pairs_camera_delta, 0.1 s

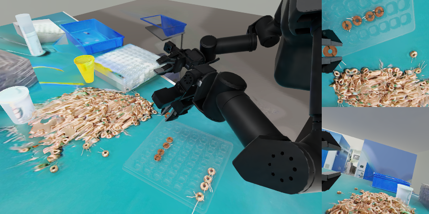R -8 -165 849, -76 32 -56, -23 67 70, 40. L 23 28 736, -40 54 74, -53 -79 30, 20. Camera 590, 0 -78 -63

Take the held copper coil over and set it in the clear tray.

R: position x=+0 y=-1 z=+0 rotation rx=-0.1 ry=-0.1 rz=+0.0 grip=+1 | L: position x=+18 y=+26 z=+16 rotation rx=-17.0 ry=+2.4 rz=+16.1 grip=-12
